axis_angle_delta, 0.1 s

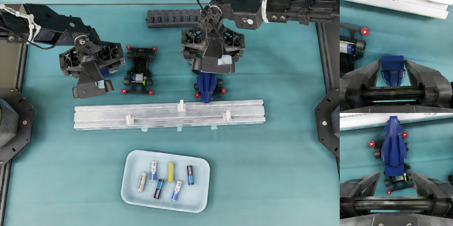R 165 -88 62, -16 3 -99, 7 100 2, 64. L 146 198 42, -1 0 -100, -21 98 1, 48. Camera -180 9 792, 27 0 -96, 0 -100 0

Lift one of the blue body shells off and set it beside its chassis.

right position: -0.3 -0.5 -1.6; rotation: -0.86 0.48 0.15 0.6; gripper: 6.5
left position: 0.0 0.0 -1.2; rotation: 0.77 0.36 0.52 0.1; gripper: 2.8
